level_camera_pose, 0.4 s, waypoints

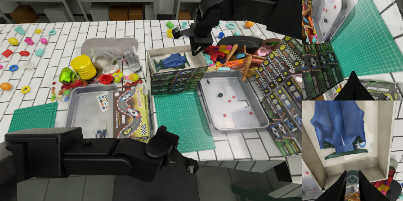R 177 390 453, -1 100 7, -2 -7 100, 19. L 71 468 121, 47 69 55, -31 71 -63, 0. Base. Camera 580, -1 87 49, 100 1 0
R544597363499600507498493600019 L518617280547569555469571437000 B500500500

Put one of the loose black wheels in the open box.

R545603363499600507498493600013
